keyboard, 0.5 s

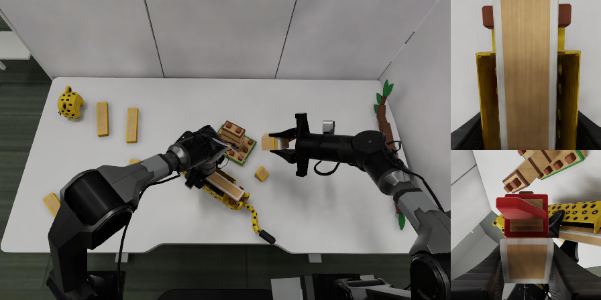R 134 640 328, -71 59 39, 7 61 -79, 31. L -49 781 303, -10 99 9, 59 -1 81, 63. Camera 856, 1 90 43, 100 -2 0

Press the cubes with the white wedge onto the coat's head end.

R> x31 L> a4 r60 i8 e9 l5 x40
